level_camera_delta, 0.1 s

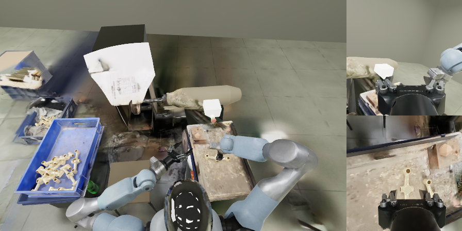R 272 1118 553, -1 96 28, 13 -27 95, 59. L 55 900 501, 71 9 69, 69 -25 -68, 82. Camera 1744, -2 78 63, 100 2 0

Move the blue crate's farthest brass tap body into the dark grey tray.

done
